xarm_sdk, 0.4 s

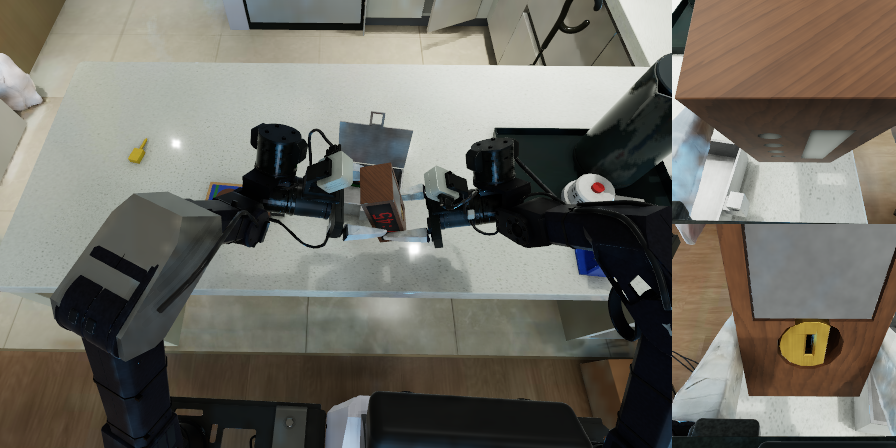R 353 -4 137, -4 96 -29, 100 3 -2, 62. L 352 25 182, 3 -98 -21, -100 -2 0, 91. Camera 72 74 691, 43 2 -90, 4 -100 0
right.set_servo_cartesian([353.1, -4.2, 137.4, -176.2, -73.0, 88.2])
right.set_gripper_position(539)
left.set_servo_cartesian([351.7, 24.9, 182.3, -179.1, -77.8, -89.5])
left.set_gripper_position(787)

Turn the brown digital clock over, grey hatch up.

right.set_servo_cartesian([353.2, -4.4, 137.6, -176.3, -73.0, 88.3])
right.set_gripper_position(189)
left.set_servo_cartesian([352.5, 47.8, 189.8, -178.8, -77.9, -89.3])
left.set_gripper_position(788)
